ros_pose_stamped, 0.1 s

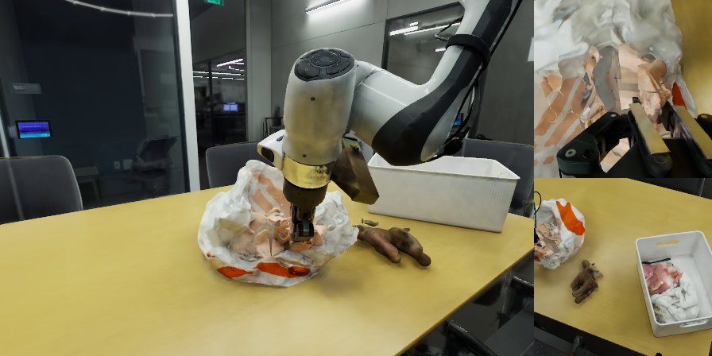R 463 253 99, 45 -21 -87, -78 39 -49, 23. Camera 18 554 351, 86 -44 -26, -46 -89 0
pose: {position: {x: 0.4627, y: 0.2532, z: 0.0992}, orientation: {x: -0.510, y: 0.822, z: -0.211, w: 0.140}}
gripper: {position: 0.0232}

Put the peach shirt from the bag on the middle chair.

pose: {position: {x: 0.4380, y: 0.2526, z: 0.1396}, orientation: {x: -0.514, y: 0.818, z: -0.219, w: 0.136}}
gripper: {position: 0.0004}
